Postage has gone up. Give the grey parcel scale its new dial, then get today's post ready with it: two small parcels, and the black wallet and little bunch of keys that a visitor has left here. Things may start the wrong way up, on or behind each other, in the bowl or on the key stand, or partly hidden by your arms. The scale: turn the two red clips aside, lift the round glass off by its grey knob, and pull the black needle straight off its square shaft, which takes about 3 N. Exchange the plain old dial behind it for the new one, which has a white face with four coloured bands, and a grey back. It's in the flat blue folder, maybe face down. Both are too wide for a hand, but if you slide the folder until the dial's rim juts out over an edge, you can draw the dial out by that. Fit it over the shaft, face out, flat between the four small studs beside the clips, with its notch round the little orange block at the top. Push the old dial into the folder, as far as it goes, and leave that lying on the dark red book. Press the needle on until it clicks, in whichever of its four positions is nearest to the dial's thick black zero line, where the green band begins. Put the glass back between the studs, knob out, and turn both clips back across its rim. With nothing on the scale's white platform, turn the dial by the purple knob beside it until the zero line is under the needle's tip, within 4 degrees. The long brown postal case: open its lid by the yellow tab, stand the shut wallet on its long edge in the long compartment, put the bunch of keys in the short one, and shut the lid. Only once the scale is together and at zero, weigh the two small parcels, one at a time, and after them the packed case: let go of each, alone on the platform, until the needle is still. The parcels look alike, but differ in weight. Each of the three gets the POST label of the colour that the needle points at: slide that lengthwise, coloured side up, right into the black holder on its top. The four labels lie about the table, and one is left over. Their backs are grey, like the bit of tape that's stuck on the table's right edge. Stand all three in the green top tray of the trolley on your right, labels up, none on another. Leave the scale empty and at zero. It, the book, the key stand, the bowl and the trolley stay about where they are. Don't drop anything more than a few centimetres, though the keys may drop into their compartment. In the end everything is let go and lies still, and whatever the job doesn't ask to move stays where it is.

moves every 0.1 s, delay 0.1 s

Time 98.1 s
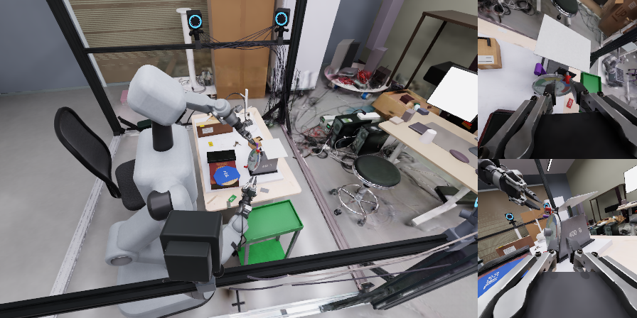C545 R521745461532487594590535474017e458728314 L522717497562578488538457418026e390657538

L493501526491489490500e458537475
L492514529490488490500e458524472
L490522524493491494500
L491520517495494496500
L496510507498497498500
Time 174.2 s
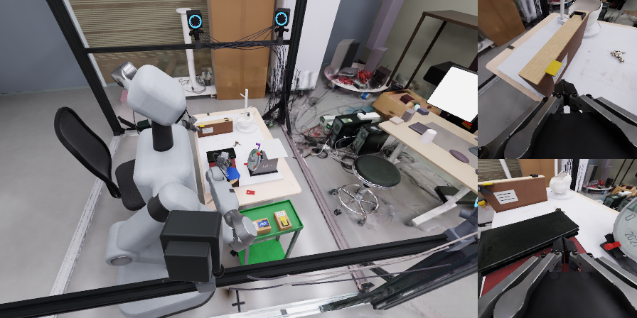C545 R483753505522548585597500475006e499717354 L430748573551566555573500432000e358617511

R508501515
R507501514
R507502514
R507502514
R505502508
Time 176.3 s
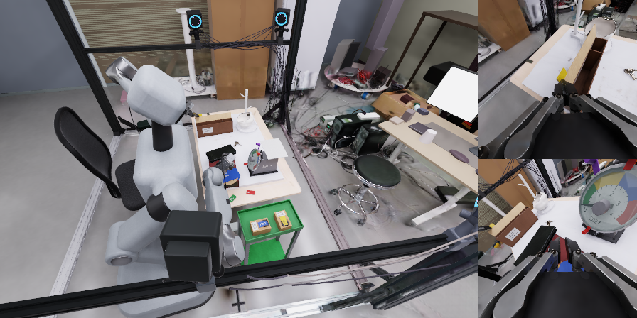C545 R488738489529547583575543450013e486726339 L424732594551566556573501432000e357610505

L497507510
L499503503
L501502499
L501502499
L501502499
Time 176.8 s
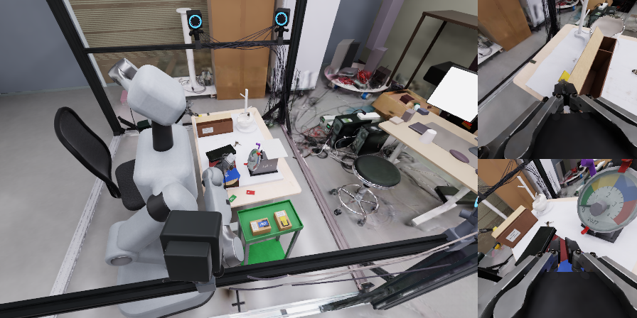C545 R489737488530547583574544449013e485726338 L422734599550565557574502432000e358613507

L502502499
L502501499
L502501499
L502501499
L501501499
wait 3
L505492493495501498514
L509483487491502497508
L518487472485506491520
L528499454478509486514
L528507449475510484528
L528509450476510484520
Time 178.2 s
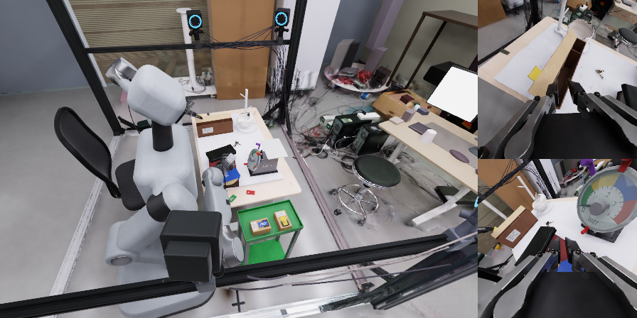C545 R489737488530547583574544449013e485726338 L431731583566569531564471429022e357612506

L526513451476509485530e510517523
L526514450475509486520e515520528
L525518449475509487529
L525518450475509486520
L526519449475509486522
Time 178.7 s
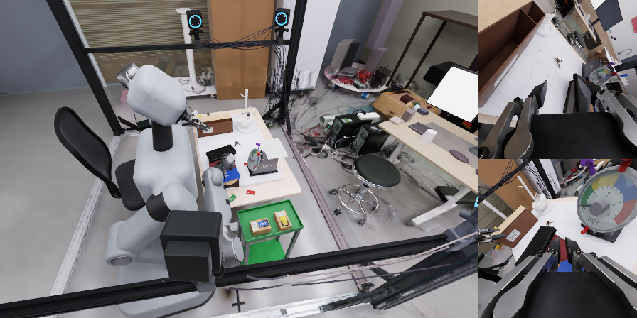C545 R489737488530547583574544449013e485726338 L447736556585551489537426444064e362623517

L525521450476508488513
L521520456480507490508e540536534
L517518462483507492500e544534531
L510516472487506495500
L507514480491504497500
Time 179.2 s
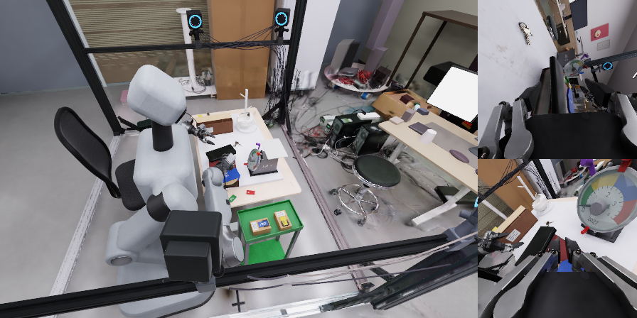C545 R489737488530547583574544449013e485726338 L458743535590525465514406470082e377640533

L502508491496502499500
L500504496
hold
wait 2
L510502496499500501500
L522503493
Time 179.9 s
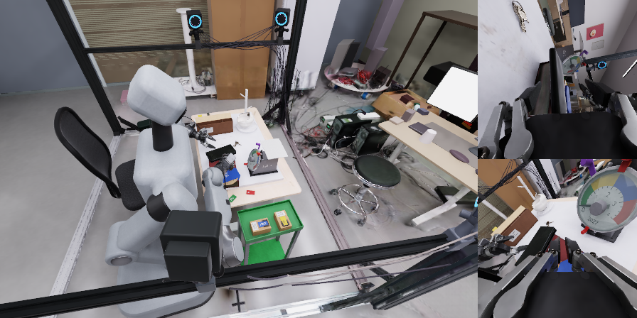C545 R489737488530547583574544449013e485726338 L460747530589520460512403478082e385646536

L526501490
L522500490
L511500494499499499460
L505499497499499499460
L501500499500500500460
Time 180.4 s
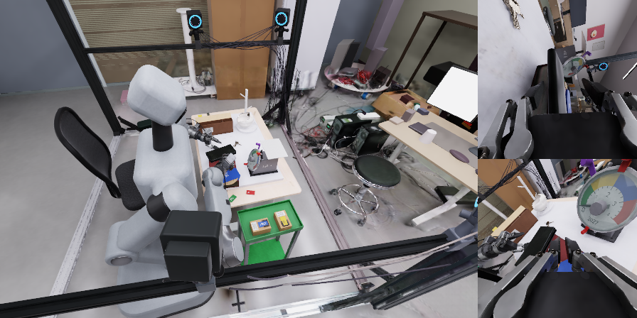C545 R489737488530547583574544449013e485726338 L469748527590520460512403479062e386647537

L500500499500500500460
L500499499500500500460
L500499499500500500471
L500499499500500500483
L501499499500500500483
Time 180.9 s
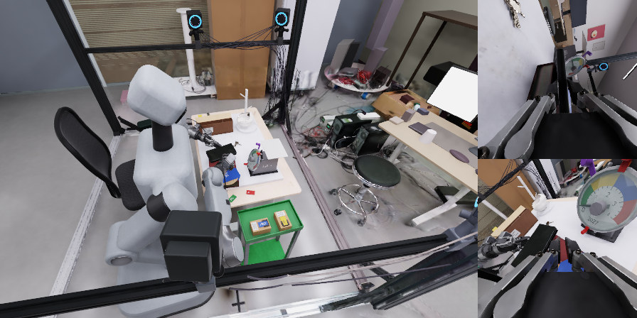C545 R489737488530547583574544449013e485726338 L469748527590520460512403479018e386646537

L501499500500500500483
hold
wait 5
L501492496509500504490
L503485493518500509490
L506477490523500511490
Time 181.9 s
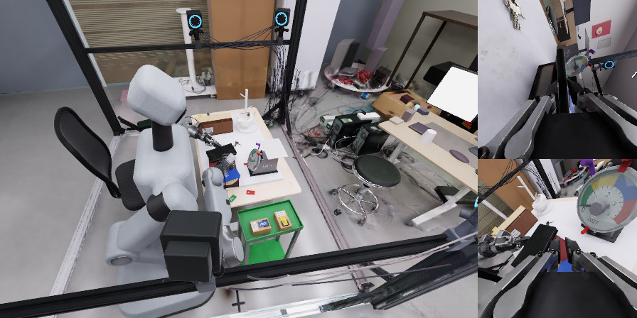C545 R489737488530547583574544449013e485726338 L468747526588529462518406470018e380642533

L510475486525500511490
L512475482526501511490
L512476479525501511490e482459469
L513480477525501511490e492463476
L512483474524502512490
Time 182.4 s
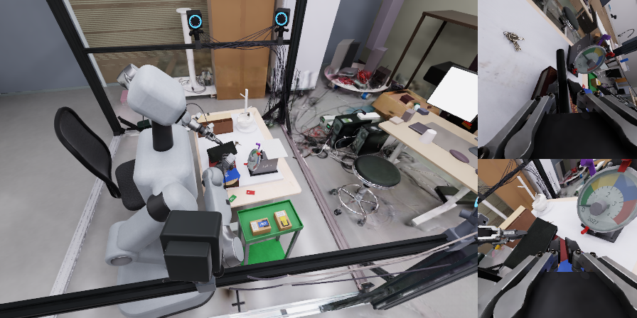C545 R489737488530547583574544449013e485726338 L472739522578561485537436432017e360623516

L510487475518502509490
L509491478513502506490
L505496489507501503514
L503497493502501501506
hold
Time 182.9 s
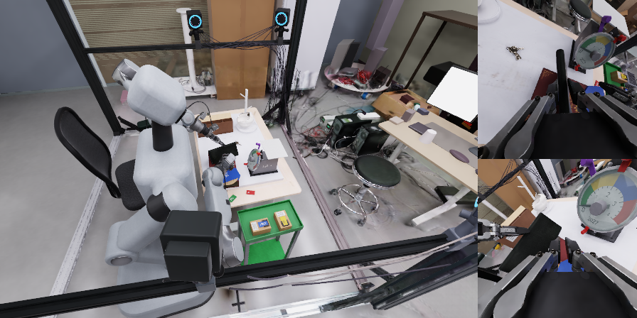C545 R489737488530547583574544449013e485726338 L476734514569572501542461418021e359616511

hold
hold
hold
L499505497
L498509495
L499508494499500500477
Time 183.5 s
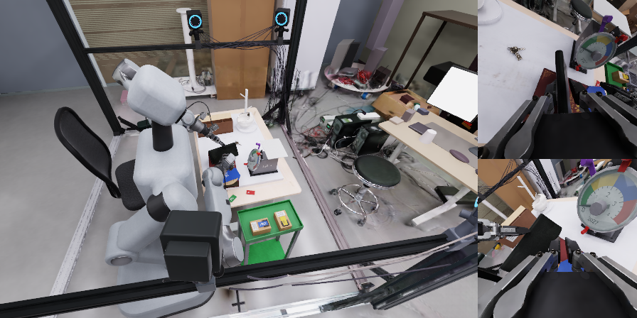C545 R489737488530547583574544449013e485726338 L475735514569573501543461418023e359616511

L499504497499500500477
L500501498500500500482
L500501499500500500482
L500501499499500500482
hold
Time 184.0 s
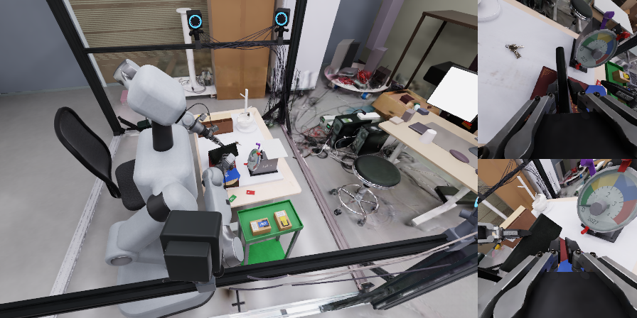C545 R489737488530547583574544449013e485726338 L475736513569573501543461418018e360616512

hold
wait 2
L499489504501501500490
L498477508502501501490
L493468528505502502490
L489467542507504502490
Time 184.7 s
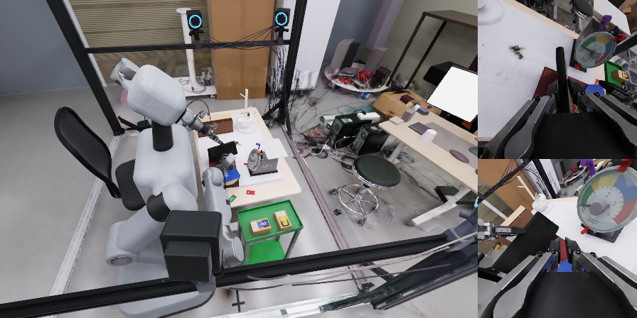C545 R489737488530547583574544449013e485726338 L473732515567574500542462418018e358613508

L485470558509503503490e500475478
L483473560509504504490e506476485
L481477560509504505490
L480478562510503505490
L480481561509503505490
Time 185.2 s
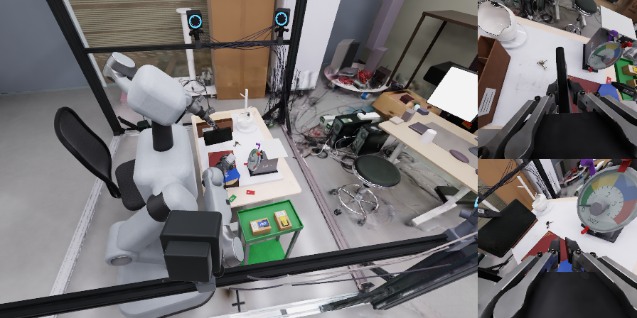C545 R489737488530547583574544449013e485726338 L465719539562578504537475411018e358604499

L480483561509504505490
L479487562509504505490e515491509
L479490562509503505490e517493512
L478494561509503505490
L480496560508504505490
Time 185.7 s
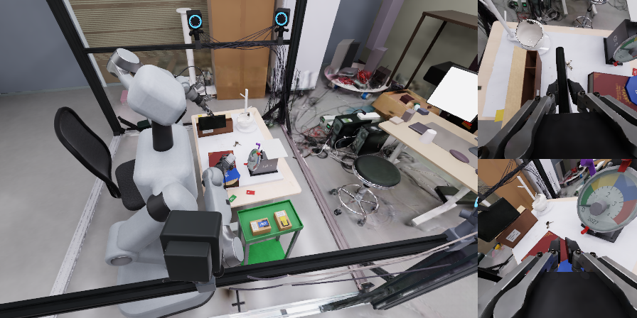C545 R489737488530547583574544449013e485726338 L455713567555583511531491405018e363601502

L483500553507503504490
L485502547507502504490
L488503533505502503490
L491502524504502502490
L496501513
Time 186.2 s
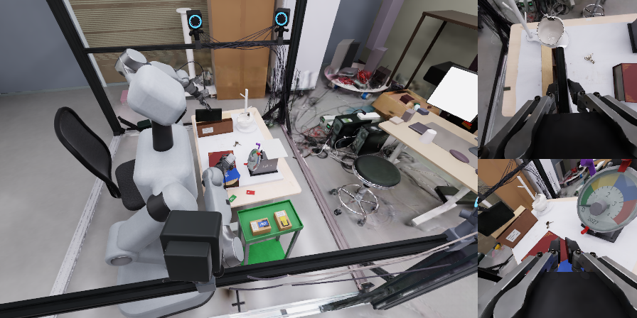C545 R489737488530547583574544449013e485726338 L448714588550585516526503404018e368604510

L498500505
hold
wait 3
L501506501
L502513501
L504516501
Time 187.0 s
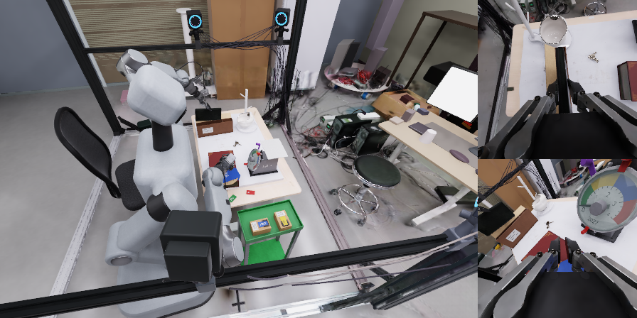C545 R489737488530547583574544449013e485726338 L447716590550585517526504403018e368605511

L506513501500501499490
L505510502501501498490
L503510502
L500510501501499497490
L499511500501500496490
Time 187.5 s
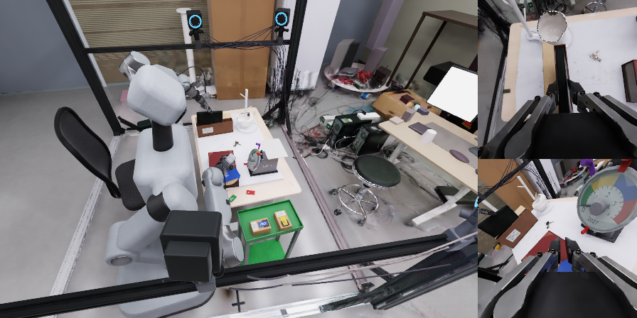C545 R489737488530547583574544449013e485726338 L449721591551584517525504403018e369608514

L497515498501500496490
L498517498501500496490
L497521497501500496490
L497523497501500496490
L498527498500501497490
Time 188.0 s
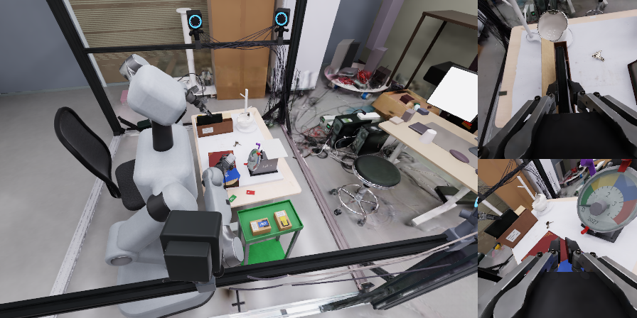C545 R489737488530547583574544449013e485726338 L447730591558579519525505403018e368612516

L499529499
L499528501
L499526500
L500520501
L500514501e508504508
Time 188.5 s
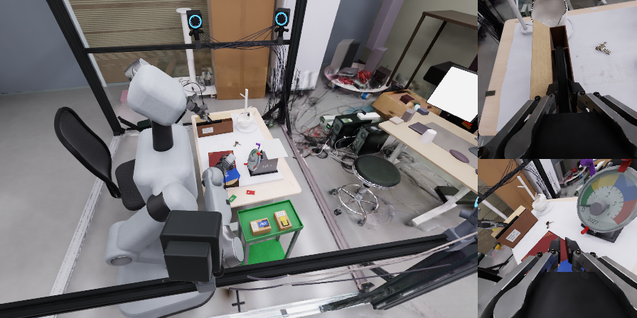C545 R489737488530547583574544449013e485726338 L447743590560578519524505403018e370618521

L501506501500500499514e506501504
L500502501500499500506
hold
hold
hold
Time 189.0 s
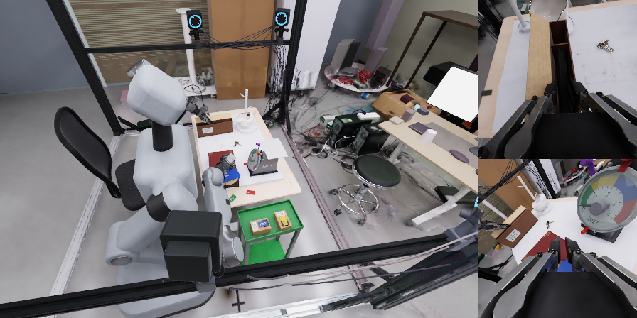C545 R489737488530547583574544449013e485726338 L447745590560578519525505403024e372619523

hold
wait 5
L499487499
L498474499
L511471492503513499500
L525477484505526498500
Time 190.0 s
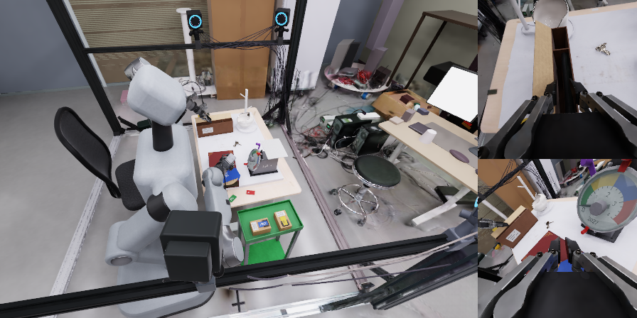C545 R489737488530547583574544449013e485726338 L447739589560578518522505403024e371617521

L532490482505534498509
L534500483506537499509
L535511484507538501513e526528527
L536515485507538502508e529533527
L536522484507537503511
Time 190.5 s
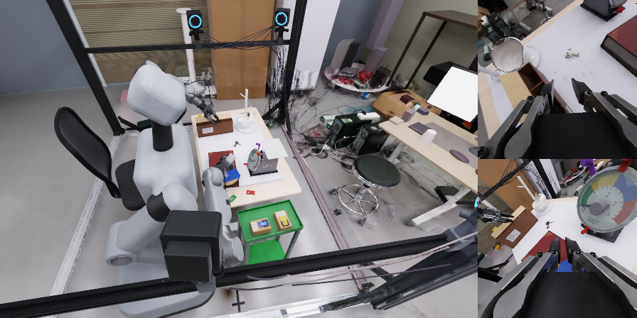C545 R489737488530547583574544449013e485726338 L462738578561578485459514410036e378626529

L537524485509537503507
L539526484510536504510
L541525483511535505507
L543522482512535507508
L544519481513534509505
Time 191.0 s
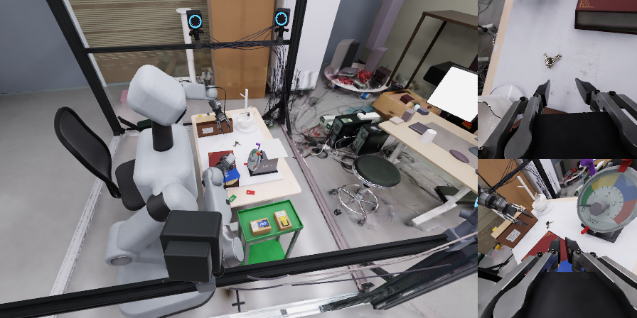C545 R489737488530547583574544449013e485726338 L477753569532589466410517459050e393649539

L542512482512530510500
L537507483512526510500
L529503489509519508500
L521501490506514506500
L510500496503507503500
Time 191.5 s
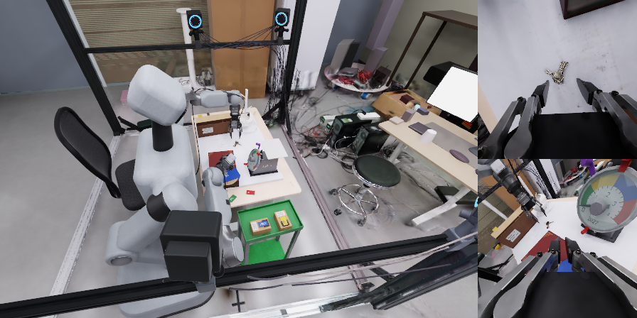C545 R489737488530547583574544449013e485726338 L491759562502597477400503503053e412668541

L504500498
hold
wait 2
L499512501500504500500
L500523502500507500500
L499524499500504501500
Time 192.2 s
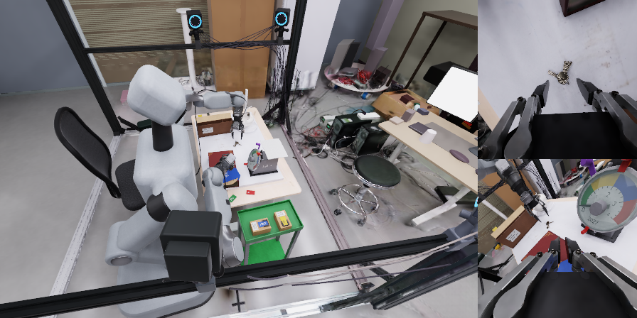C545 R489737488530547583574544449013e485726338 L494760561498598479401501511053e416670540

L498519497
L498510499500500500460e501496501
L498504500500500500460e501494501
L499499502500500500460
L498500501500500501473
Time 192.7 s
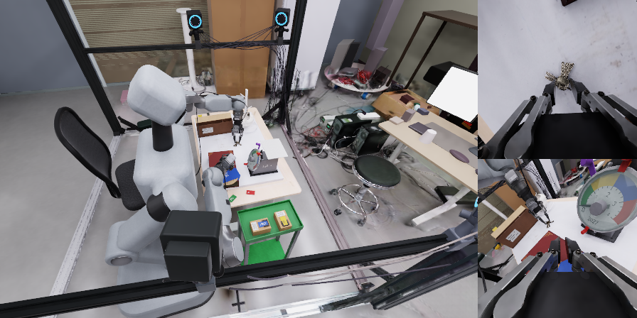C545 R489737488530547583574544449013e485726338 L494768560497598479401501515027e418671540

L499501500500500501473
L500501500500500500473
hold
hold
hold
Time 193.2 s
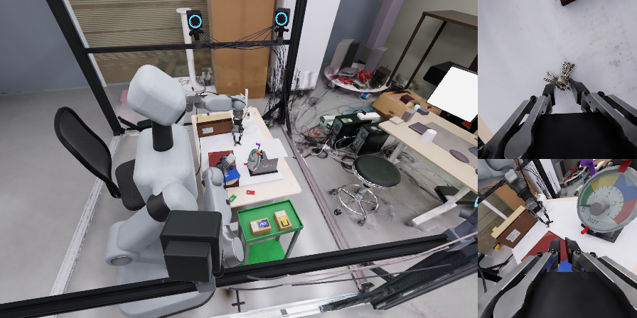C545 R489737488530547583574544449013e485726338 L494767561497598479401500515027e418671540

hold
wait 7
L493489503
L486478506502500500490
L478465512510500497490
L476459512516500494490
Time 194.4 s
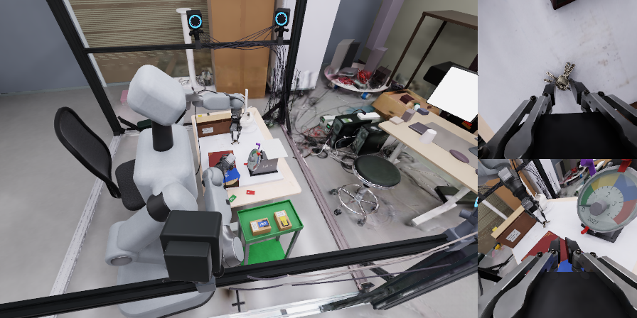C545 R489737488530547583574544449013e485726338 L490763563497598483401500515027e412667540

L473457512521501495490
L473458511522502496490
L477458513524503497490
L477458518527502499490
L483462520528503499490
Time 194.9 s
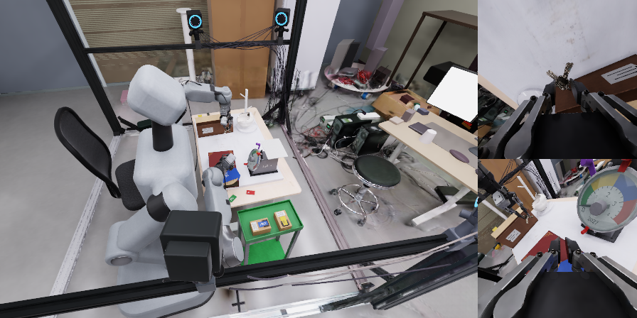C545 R489737488530547583574544449013e485726338 L476742574503597523401500514027e389647538

L487464523529503499490
L493472525530503499490
L498478526530503499490
L504491526527503498490e511496504
L509499528526503497490e519506508
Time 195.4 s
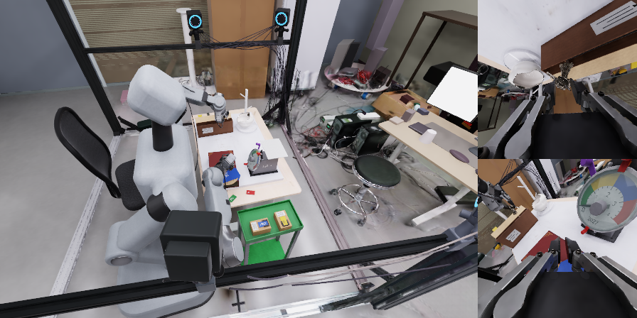C545 R489737488530547583574544449013e485726338 L471726590507570571402494516027e383639535

L512505522520503497490
L509508516514501498490
L504504510507500499490
L500503503
L500498502
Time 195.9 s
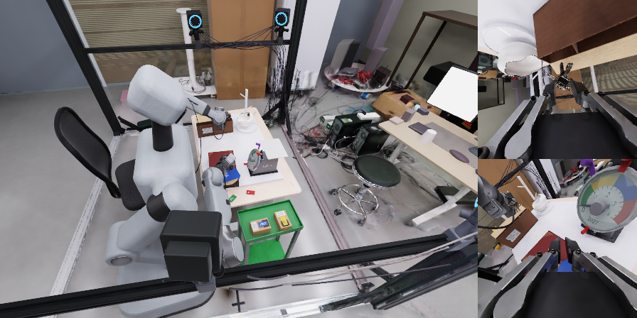C545 R489737488530547583574544449013e485726338 L475728598513548587402492519027e390644538

L500497502
L500497502
L500497502
L501498502
L501498501
hold
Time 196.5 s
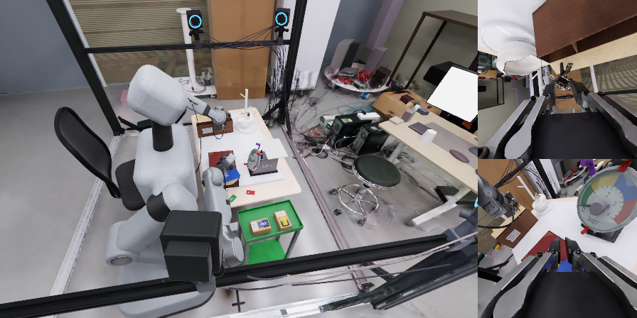C545 R489737488530547583574544449013e485726338 L475728598512548587402492518027e390644538

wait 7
L500508500
L500515501
L499520501
L498519501
L499519501
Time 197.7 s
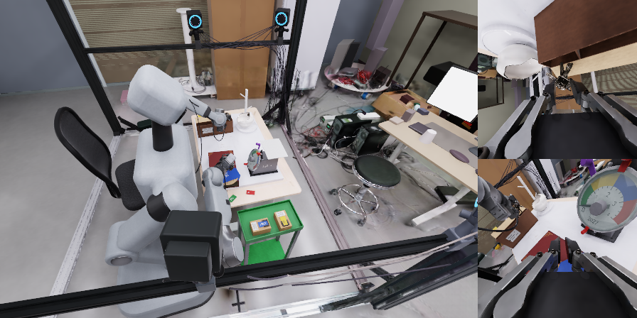C545 R489737488530547583574544449013e485726338 L476732599513548587402493518027e391646538

L499519501
L498518500
L498516500
L499510500500500501514
L499505501500500501513
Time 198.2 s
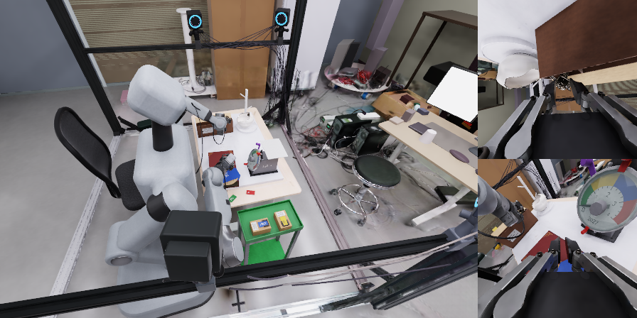C545 R489737488530547583574544449013e485726338 L476739599513548587402493518027e393650539

L499502501500500501512
L499502500
L499502500
hold
hold
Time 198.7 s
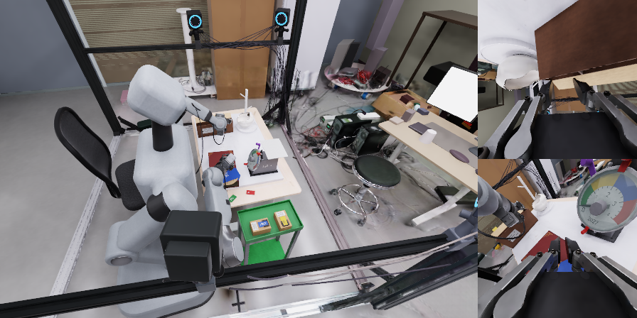C545 R489737488530547583574544449013e485726338 L475740599512548587402493518039e393650539

hold
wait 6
L499486500499499497500
L498471500498499494500
L495465500492497482494
L490471498486495472494
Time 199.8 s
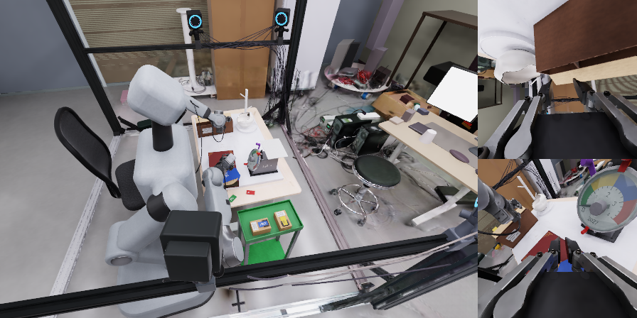C545 R489737488530547583574544449013e485726338 L474735599514551585401501516039e389644537

L479473501485492470491
L474477500484491471494
L468480501482489472491
L464482502481488473494
L460484504481486474491
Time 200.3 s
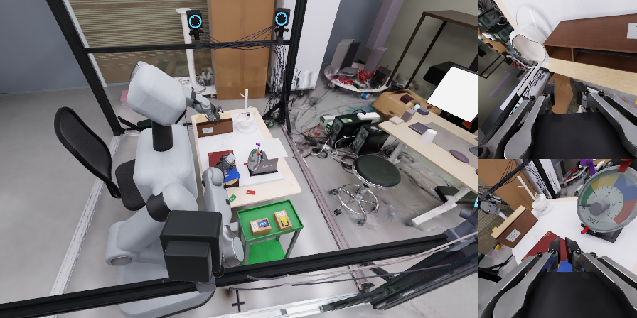C545 R489737488530547583574544449013e485726338 L464725597533564570415552492027e369624523

L457486506480485475494
L455490507480484475491e466495463
L453491509480483476494e472497466
L450497508479483477491
L450499508479482477494
